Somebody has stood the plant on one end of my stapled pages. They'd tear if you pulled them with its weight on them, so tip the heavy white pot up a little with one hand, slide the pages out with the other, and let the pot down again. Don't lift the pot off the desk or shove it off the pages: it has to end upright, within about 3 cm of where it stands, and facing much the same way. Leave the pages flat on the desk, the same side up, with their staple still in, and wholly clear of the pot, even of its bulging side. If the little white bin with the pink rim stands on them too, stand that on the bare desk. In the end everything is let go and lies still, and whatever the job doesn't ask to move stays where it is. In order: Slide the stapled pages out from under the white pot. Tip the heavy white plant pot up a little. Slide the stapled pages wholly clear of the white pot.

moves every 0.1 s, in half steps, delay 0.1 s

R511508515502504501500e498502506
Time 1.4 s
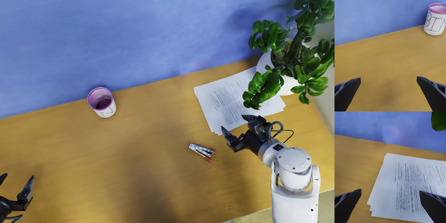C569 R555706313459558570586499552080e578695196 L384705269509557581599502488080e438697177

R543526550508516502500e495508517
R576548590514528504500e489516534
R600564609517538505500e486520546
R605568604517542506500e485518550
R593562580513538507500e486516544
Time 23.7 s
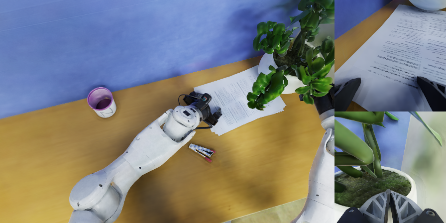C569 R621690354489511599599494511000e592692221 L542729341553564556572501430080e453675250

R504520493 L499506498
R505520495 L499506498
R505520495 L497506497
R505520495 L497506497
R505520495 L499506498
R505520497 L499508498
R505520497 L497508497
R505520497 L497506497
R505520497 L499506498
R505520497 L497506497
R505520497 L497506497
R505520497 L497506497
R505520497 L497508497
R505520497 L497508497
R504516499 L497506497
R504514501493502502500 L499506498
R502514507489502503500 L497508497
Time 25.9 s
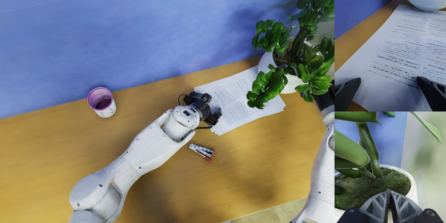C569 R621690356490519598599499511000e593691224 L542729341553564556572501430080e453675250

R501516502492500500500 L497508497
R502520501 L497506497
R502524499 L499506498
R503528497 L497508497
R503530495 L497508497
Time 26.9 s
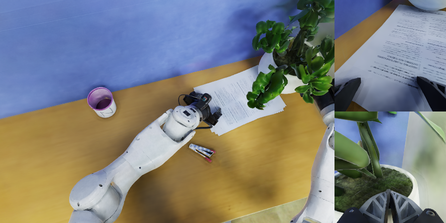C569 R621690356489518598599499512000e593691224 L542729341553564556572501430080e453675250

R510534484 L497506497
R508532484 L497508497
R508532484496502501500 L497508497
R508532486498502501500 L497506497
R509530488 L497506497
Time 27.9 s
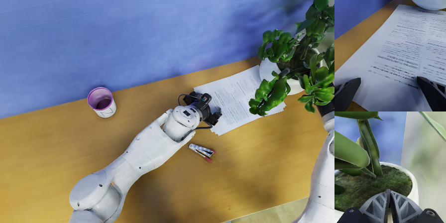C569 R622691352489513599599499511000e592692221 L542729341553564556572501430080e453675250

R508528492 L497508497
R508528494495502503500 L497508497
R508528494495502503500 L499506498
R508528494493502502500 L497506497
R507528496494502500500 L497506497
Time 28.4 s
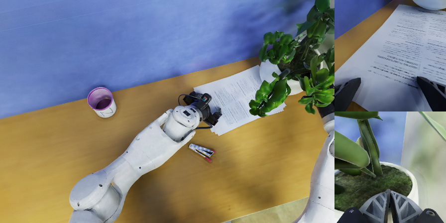C569 R622691352488512599599499512000e591692220 L542729341553564556572501430080e453675250

R507528496494502500500 L497508497
R507528496494502500500 L497508497
R505528495493504502500 L499506498
R505528495493504502500 L497506497
R505528495494502500500 L497508497
R505528495494502500500 L497508497
R505528495494502500500 L497506497
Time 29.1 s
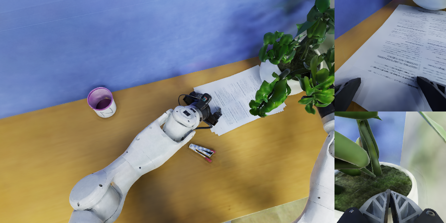C569 R623691352489512599599499511000e591693220 L542729341553564556572501430080e453675250

R505528495493502502500 L497506497
R508528494493502502500 L497508497
R508528494494502500500 L497508497
R508530492 L497508497
R509530490496502501500 L497508497
R511530490 L497508497
R511530490 L497508497
R508528492495502503500 L497508497
R508528494495502503500 L497508497
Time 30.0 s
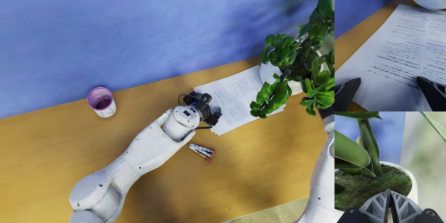C569 R623691351488511599599498512000e591693220 L542729341553564556572501430080e453675250

R508528494493502502500 L488508497498502499500
R507528496493502502500 L480508497
R507528496493502502500 L471508499
R507528496494502500500 L465508501499502502500
R507528496494502500500 L462508504
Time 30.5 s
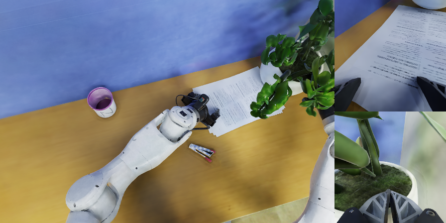C569 R623691351488510599599499512000e591693220 L539729340556563553570499428080e450675250

R507528496494502500500 L457508505501500504500
R507528496494502500500 L457508505501500504500
R507528496493502502500 L457508505499502504500
R507528496493502502500 L457508507
R507528496493504502500 L457508507
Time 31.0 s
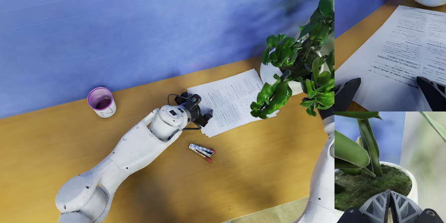C569 R623691351488510599599499512000e591693220 L533729340558563552567499426080e444674249

R507528496492504500500 L457508505501500504500
R505528495494502500500 L457508505
R503528495493502502500 L457508505499502504500
R505528495493502502500 L457508505
R505528495493502502500 L455508507
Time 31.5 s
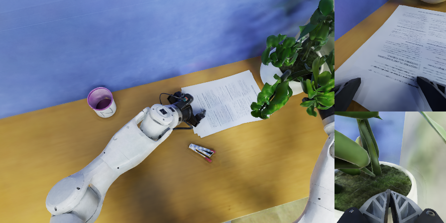C569 R623691351489511599599499511000e591693220 L526729340559563550565499424080e439673248

R505528495493502502500 L457508505501500504500
R505528495493502502500 L457508505
R505528495493502502500 L457508505501500502500
R505528495493502502500 L460508504501502502500
R505528495493502502500 L462508504
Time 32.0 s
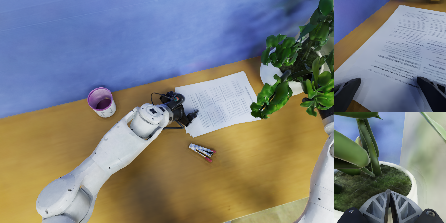C569 R623691351489510599599499511000e591693220 L519729340561563549563499423080e434672247

R505528495493502502500 L472502505
R505528495494502500500 L480496505
R505528495494502500500 L486488505
R505528495493502502500 L488482505
R505528495493502502500 L492478508
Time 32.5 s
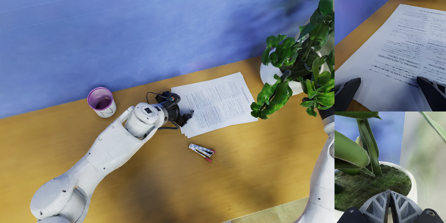C569 R623691351489510599599499511000e591693220 L516729339559565548564500423080e432671247

R505528495493502502500 L496474509
R505528495493502502500 L499468510
R505528495493502502500 L499468510
R505528495493502502500 L499470510
R505528495493502502500 L497472510
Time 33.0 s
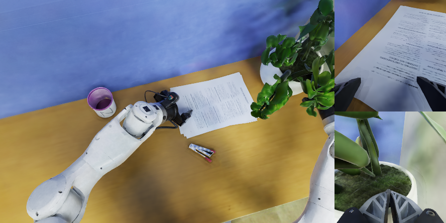C569 R623691351489510599599499511000e591693220 L515726339559565548564500423080e430670247

R505528495493502502500 L497474510
R505528495493502502500 L497474510
R505528495493502502500 L500474508
R505528495493502502500 L499474510
R505528495493502502500 L499476510
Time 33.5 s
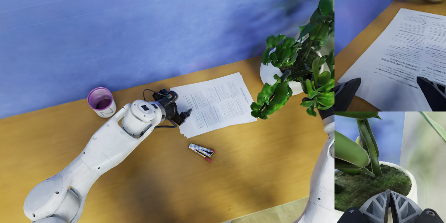C569 R623691351489510599599499511000e591693220 L514724339559565548564500423080e429669247

R505528495493502502500 L499476510
R505528495493502502500 L500476508
R505528495493502502500 L498474508
R505528495494502500500 L498474508
R505528495494502500500 L498474508
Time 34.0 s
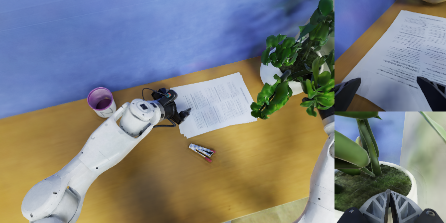C569 R623691351489510599599499511000e591693220 L513722339558565548564500423080e428669247

R505528495493502502500 L500476508
R505528495493502502500 L499478510
R505528495493502502500 L502480509
R505528495493502502500 L502482509
R505528495493502502500 L502482507
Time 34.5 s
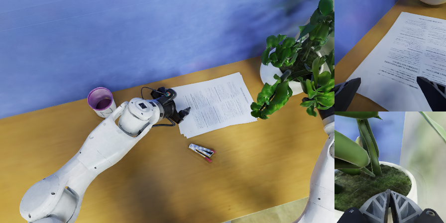C569 R623691351489510599599499511000e591693220 L513721339559565548564500423080e427668247

R505528495493502502500 L502482507
R505528495493502502500 L502484509
R505528495493502502500 L500490506
R505528495493502502500 L501494504
R505528495493502502500 L501494502
R505528495493502502500 L502496501
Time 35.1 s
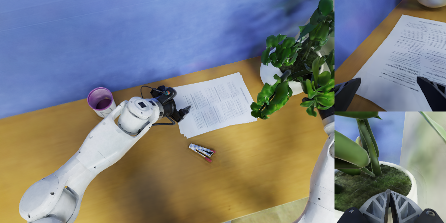C569 R623691351489510599599499511000e591693220 L513719340559564549564500423080e427668247

R505528495493502502500
R505528495493502502500
R505528495493502502500
R505528495493502502500
R505528497493502502500
R504528499491502502500
R502528501491502502500
R501526502492502500500
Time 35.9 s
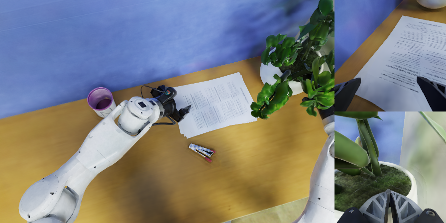C569 R623691351489511599599499511000e591693220 L513719340559564549564500423080e427668247

R498526506490502499500
R498526506488502499500
R498528508488500499500
R498528508490500499500
R498528508489500501500
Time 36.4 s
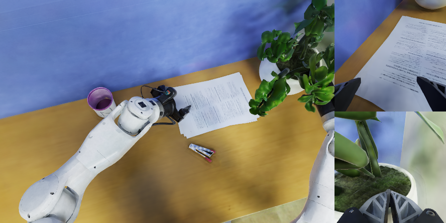C569 R622690353489513599599499511000e591692221 L513719340559564549564500423080e427668247

R498528508487502501500
R498528508488502499500
R498530508488500499500
R498530506487500501500
R499530504489500501500
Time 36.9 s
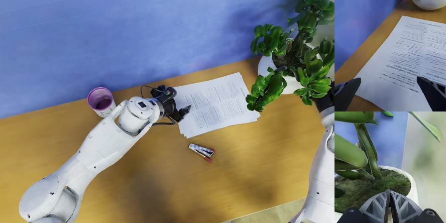C569 R621690356489516598599499511000e592692223 L513719340559564549564500423080e427668247

R499530502490500499500
R499532502490500499500
R500528500492502500500
R500524500494502500500
R501518498
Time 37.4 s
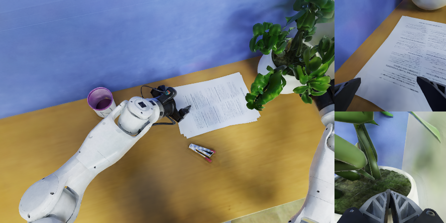C569 R621690356490516598599499511000e592692224 L513719340559564549564500423080e427668247

R501514498496500501500
R501508498
R501504498499500502500
R501498496502500501500
R503490497506500502500
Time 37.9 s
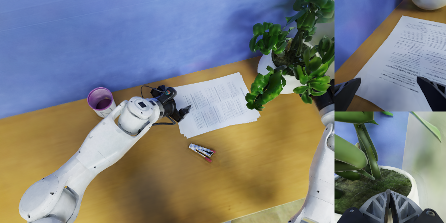C569 R620690356490517598599500511000e592692224 L513719340559564549564500423080e427668247

R503486490506500502514
R502486484504500501507
R499490479502500501508
R498496475
R496498474500500500510
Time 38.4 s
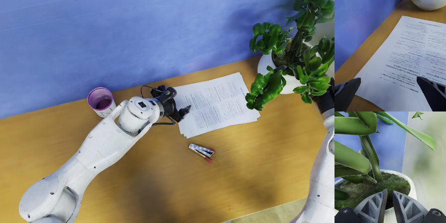C569 R620687352489513598599500511010e591693221 L513719340559564549564500423080e427668247

R496498474500502500508
R497496472500502500511
R497496472500500500508
R499498473498500499511
R498498475498500499508
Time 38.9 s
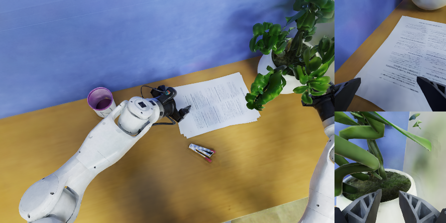C569 R619686346489514598599500511027e589694215 L513719340559564549564500423080e427668247

R498496475500500500511
R498498475500500500508
R498500483500500500505
R500500485500500500508
R500496485500502500507
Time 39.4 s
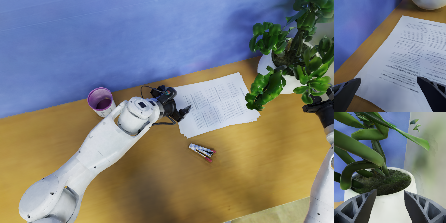C569 R618685341489514598599500511040e588694211 L513719340559564549564500423080e427668247

R500496485
R501498488
R503500490500500500506
R501498490500500500506
R501498490
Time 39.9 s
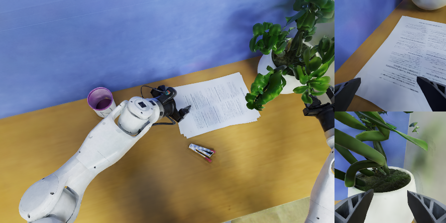C569 R618684338490514598599500511049e587694208 L513719340559564549564500423080e427668247

R499498489
R500498492
R501500496
hold
hold
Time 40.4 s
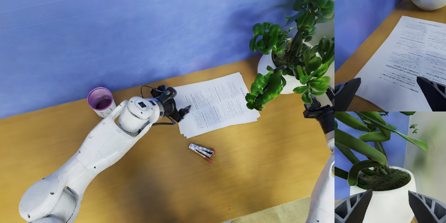C569 R618684337490514598599500511049e586694207 L513719340559564549564500423080e427668247

hold
hold
hold
hold
hold
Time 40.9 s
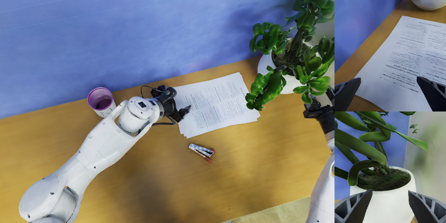C569 R618684337490514598599500510049e586694207 L513719340559564549564500423080e427668247

hold
hold
hold
hold
hold
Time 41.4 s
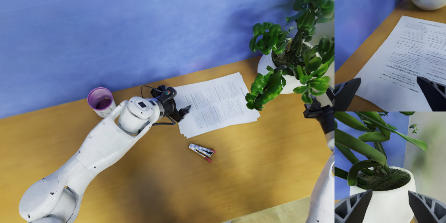C569 R618684336490514598599500510049e586694207 L513719340559564549564500423080e427668247

done
